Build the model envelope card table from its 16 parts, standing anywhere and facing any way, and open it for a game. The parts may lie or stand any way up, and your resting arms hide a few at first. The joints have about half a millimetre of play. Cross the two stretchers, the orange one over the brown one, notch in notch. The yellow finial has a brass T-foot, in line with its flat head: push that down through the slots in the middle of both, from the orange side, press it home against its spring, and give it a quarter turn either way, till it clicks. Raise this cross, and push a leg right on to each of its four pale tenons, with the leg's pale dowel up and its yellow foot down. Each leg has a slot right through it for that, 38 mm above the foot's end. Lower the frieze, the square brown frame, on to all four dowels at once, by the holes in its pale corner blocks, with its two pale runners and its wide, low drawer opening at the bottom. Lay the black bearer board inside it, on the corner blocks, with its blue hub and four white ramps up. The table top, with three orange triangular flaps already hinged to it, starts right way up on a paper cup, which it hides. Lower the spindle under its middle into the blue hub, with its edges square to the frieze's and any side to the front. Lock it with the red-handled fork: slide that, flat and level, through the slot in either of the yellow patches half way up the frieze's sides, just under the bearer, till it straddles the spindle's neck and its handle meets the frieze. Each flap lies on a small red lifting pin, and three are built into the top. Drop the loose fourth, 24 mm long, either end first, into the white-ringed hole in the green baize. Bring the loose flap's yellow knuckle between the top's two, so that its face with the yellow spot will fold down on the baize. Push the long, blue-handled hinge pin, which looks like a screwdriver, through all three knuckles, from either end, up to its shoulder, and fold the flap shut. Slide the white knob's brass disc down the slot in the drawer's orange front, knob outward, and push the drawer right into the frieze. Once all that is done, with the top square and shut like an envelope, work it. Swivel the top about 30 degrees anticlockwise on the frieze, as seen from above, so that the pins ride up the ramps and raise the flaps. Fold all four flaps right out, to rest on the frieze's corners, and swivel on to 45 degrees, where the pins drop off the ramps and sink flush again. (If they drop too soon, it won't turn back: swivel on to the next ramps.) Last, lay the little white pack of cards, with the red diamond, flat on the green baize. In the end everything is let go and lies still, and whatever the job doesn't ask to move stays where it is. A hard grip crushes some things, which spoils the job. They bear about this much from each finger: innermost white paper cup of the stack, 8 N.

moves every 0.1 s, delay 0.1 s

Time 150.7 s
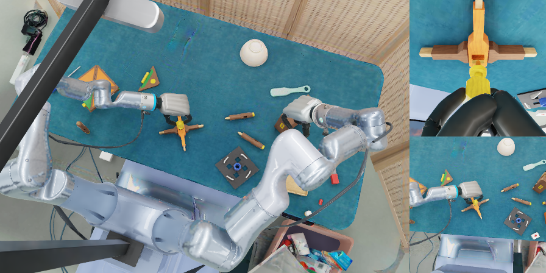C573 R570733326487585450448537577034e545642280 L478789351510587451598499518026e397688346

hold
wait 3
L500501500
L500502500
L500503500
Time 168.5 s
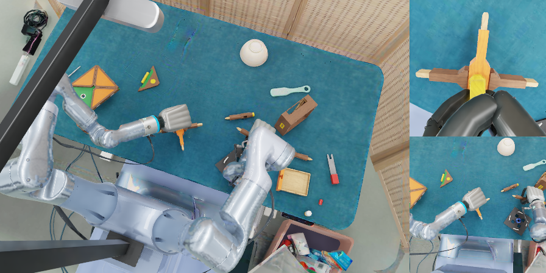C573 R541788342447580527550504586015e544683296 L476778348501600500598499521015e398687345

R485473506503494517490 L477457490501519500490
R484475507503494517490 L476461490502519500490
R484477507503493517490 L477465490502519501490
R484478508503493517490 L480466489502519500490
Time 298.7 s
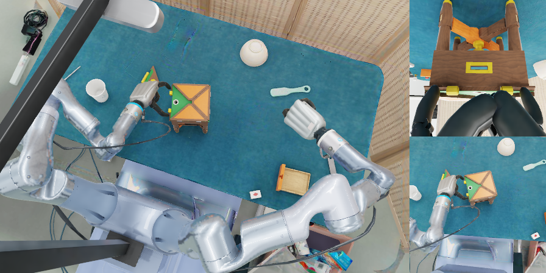C573 R574733339514593533413496549035e566661260 L468768364576565498503499600093e398699343

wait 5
R504504496501507505506 L496491500
R507508493502513510506 L491481500
R510512488502516512505 L493473510
R510513488502515513500 L497471518
R509513488502513512500 L508473523502502500500
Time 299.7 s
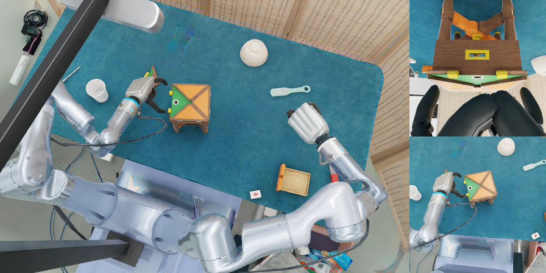C573 R578736335507594534426482565037e567663256 L466759367576565499503499600093e396693345

R509512490502512510500 L517478524502503500500
R507510491501511509500 L519482522502503499500
R507510491501511509500 L525484516502504499500
R508510490502511510500 L530487511502505500500e517485503
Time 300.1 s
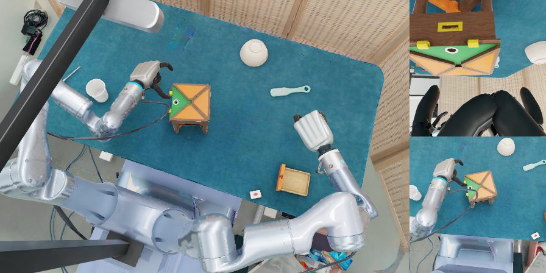C573 R582740332501593536440471575037e569667252 L473751376576565497507496600093e397685346

R507510490502510509500 L531488507502505499500
R507510490502510509500 L527496494503506500500
R508511491502511509500 L526504480503506500500
R507510491502510509500 L523507476502506500500
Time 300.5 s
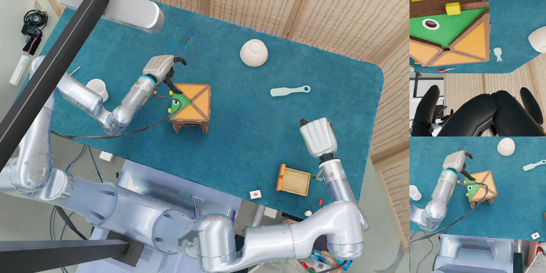C573 R586744328495592539456463582037e570671248 L484749374576565493515493599093e404684346

R507511490502510509500 L514510474502504500500
R509511489502511510500 L507514471502503500500
R507510491501510509500 L505515472501503500500
R509511490502511510500 L502513477501502500500
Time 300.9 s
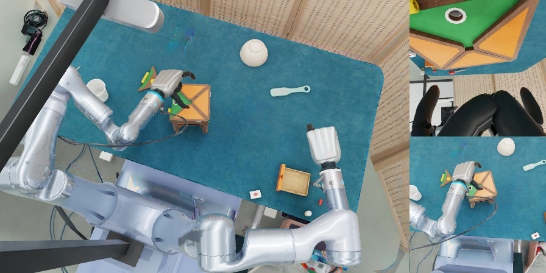C573 R589748324490590542473457586037e570676245 L488754363575565491520490598093e412690345

R511514488503514512500 L499513478501502500500e514513494
R513517485503516512500 L499510485e509507496
R512516485502516513500 L500503495
R512517485502515513500 L500499500
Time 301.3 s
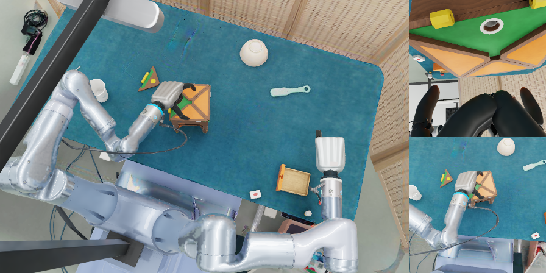C573 R595753318485586548499451587037e570680241 L488757358575565490521490597093e415694343

R512516486503515513500
R512517486503516513500
R513517486503516513500
R512518486503515513500
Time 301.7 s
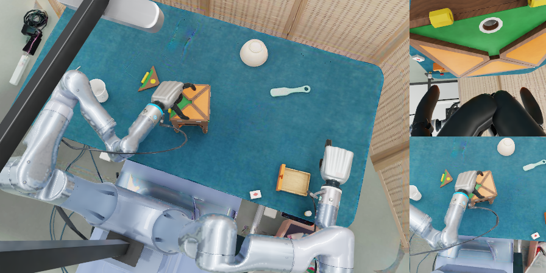C573 R600760312481581556527450582037e570685237 L488757358575565491521490597093e415694343

R512517486503515513500
R512517486502515513500
R512517486502516513500
R512518487503516513500
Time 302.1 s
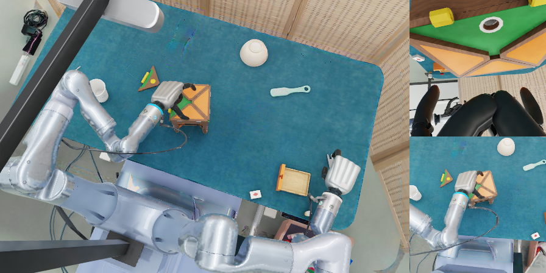C573 R606766306481576563552454572037e569689234 L488757358575565491521490597093e415694343

R511519488503515514500
R512519488503515513500
R513518488503516513500
R512519488503515513500
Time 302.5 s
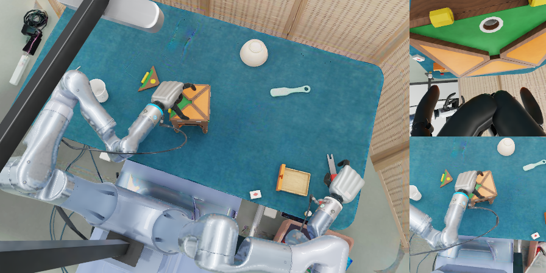C573 R611773301482569570574463556037e568693233 L488757358575565490521490597093e415694343

R511518489503515513500
R512519489502515512500
R511519490503516513500
R511520492503516513500
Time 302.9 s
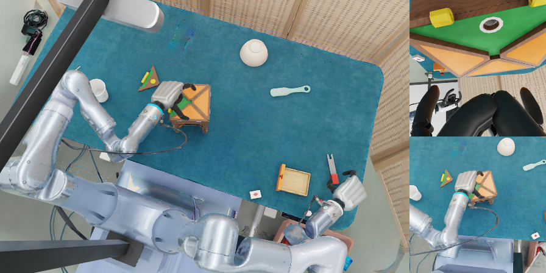C573 R616781296486564576590476536037e567695233 L488757358575565491521490597093e415694343

R510520494503515513500
R509520496503514512500
R508518497502512510500
R505514500502509508500
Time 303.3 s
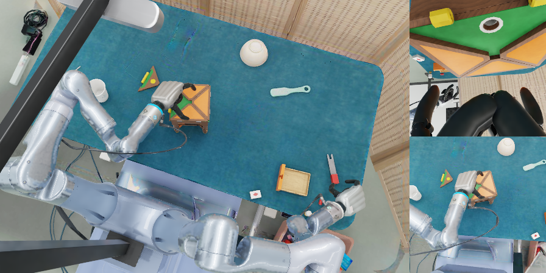C573 R620789293492559580598491517038e567698235 L488757358575565491521490597093e415694343

R503511502502506505500
R501511503501504504500
R500510504501503503500
R501508504501503502500
